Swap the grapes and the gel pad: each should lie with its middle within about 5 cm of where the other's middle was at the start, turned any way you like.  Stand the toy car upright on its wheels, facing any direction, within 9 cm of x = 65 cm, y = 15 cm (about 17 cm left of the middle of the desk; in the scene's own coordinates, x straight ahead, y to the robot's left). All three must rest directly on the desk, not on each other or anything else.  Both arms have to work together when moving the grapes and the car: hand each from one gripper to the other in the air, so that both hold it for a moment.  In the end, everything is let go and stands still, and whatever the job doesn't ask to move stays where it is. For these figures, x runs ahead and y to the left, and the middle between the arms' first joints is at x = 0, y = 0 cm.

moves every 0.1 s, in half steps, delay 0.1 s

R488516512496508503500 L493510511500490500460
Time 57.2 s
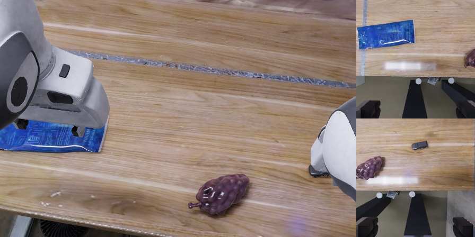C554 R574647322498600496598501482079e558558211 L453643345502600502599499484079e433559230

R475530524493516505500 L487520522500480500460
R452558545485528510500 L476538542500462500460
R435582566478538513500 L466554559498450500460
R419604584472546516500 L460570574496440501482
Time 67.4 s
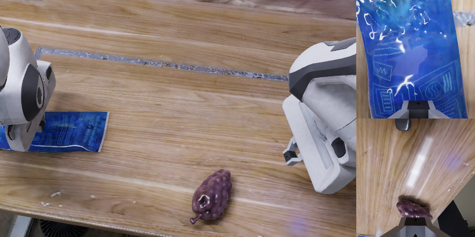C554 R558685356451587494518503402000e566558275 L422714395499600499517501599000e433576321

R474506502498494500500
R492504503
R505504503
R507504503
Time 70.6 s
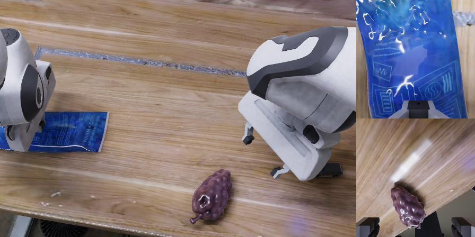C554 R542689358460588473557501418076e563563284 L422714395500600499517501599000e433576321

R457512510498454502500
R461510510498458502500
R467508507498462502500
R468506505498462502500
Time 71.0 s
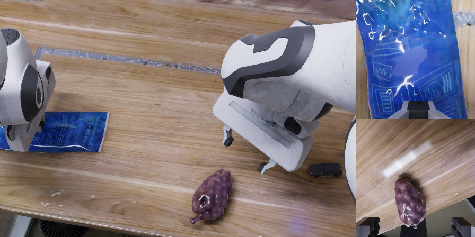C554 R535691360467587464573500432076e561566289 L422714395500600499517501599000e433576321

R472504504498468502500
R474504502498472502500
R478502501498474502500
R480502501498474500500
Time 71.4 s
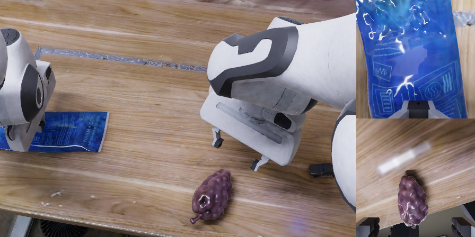C554 R532692361472587460581500442076e559568291 L422714395500600499517501599000e433576321

R480500501498474500500
R478500501498474502500
R480500501496478503500
R486500500498482502500
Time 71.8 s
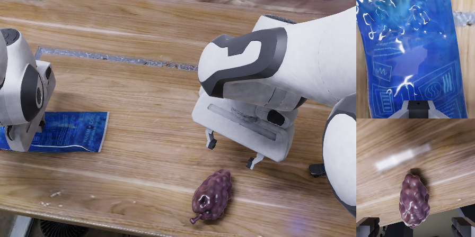C554 R529692361476587458586499449076e558569293 L422714395500600499517501599000e433576321

R492498499498488502500
R496498499498490502500
R497496496498490500500
R497496496498490500500
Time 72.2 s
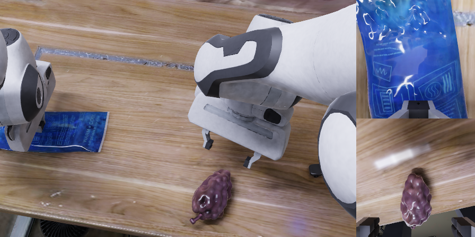C554 R528693361476587457587499451076e558570294 L422714395500600499517501599000e433576321

R497494496498492500500
R497494496498492502500
R497494494498492502500
R497496494498492502500
R497496494498492502500
R497496494498492502500
R497496494498492502500
R497494494498492502500
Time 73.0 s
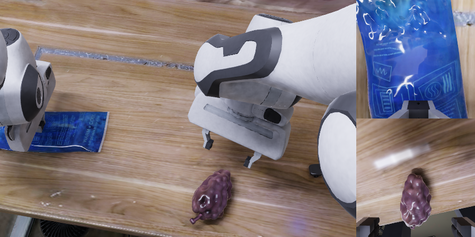C554 R528693361477587456588499452076e558570294 L422714395500600499517501599000e433576321

R497496496498494500500
R498496498
R498496498
R496498499
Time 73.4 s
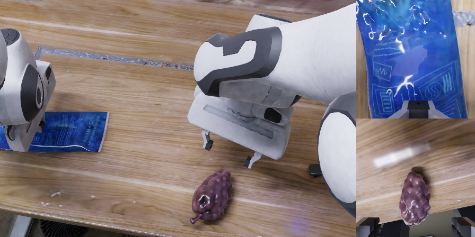C554 R528693361477586455589500454076e558570294 L422714395500600499517501599000e433576321

R498498498
hold
hold
hold
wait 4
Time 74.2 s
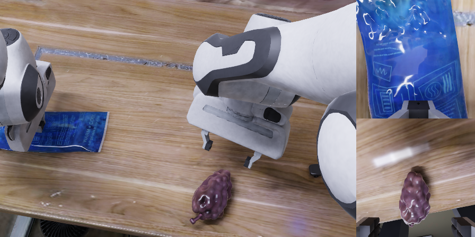C554 R528693361478586455589499455076e558570294 L422714395500600499517501599000e433576321

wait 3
R497524496
R495548491
R490572485
R488584484
R490570485
R489560481
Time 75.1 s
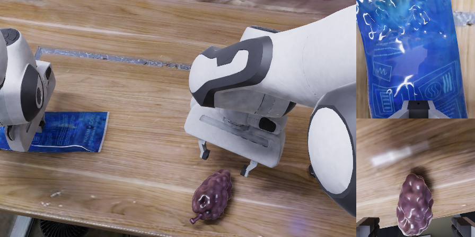C554 R527701359478586453589498455076e557573298 L422714395500600499517501599000e433576321

R489546481
R489538481506500501500
R492528485506502501500
R494524487506502501500
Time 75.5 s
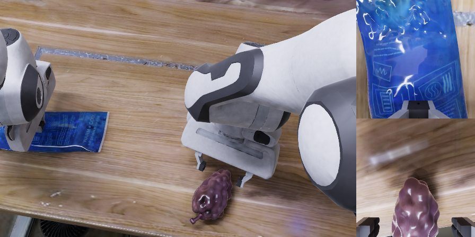C554 R525708357479585453590498456076e556576301 L422714395500600499517501599000e433576321

R494522487506502501500
R494522487506502501500
R494524487504504501500
R494524485504504501500
